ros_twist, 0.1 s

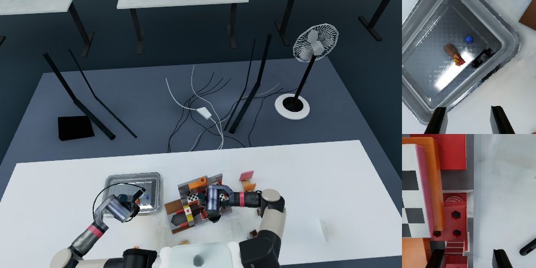R 290 -83 106, 1 -2 -100, -97 -26 -1, 48. L 346 344 169, 35 0 -94, -66 -71 -25, 45. Camera -96 -14 1426, 57 -3 -82, -8 -100 -2

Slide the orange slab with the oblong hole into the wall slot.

right_twist: {linear: {x: 0.032, y: 0.009, z: -0.002}, angular: {x: 0.00, y: 0.00, z: 0.00}}
right_gripper: {position: 0.048}
left_twist: {linear: {x: 0.000, y: 0.000, z: 0.000}, angular: {x: 0.00, y: 0.00, z: 0.00}}
left_gripper: {position: 0.046}
